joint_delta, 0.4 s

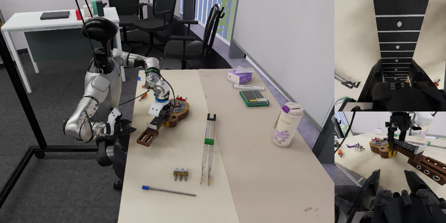R joints 23 -79 66 -33 3 -38 -50, 109 -108 66, 84 47 -25, 49 -87 0, 55. L joints -95 10 -81 5 -8 64 -73, 246 -59 65, 0 -1 -100, -89 46 0, 44. Camera 257 -963 768, 1 81 -59, 100 -2 0

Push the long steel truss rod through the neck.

R500500500500500500500501 L514497494504505494511485
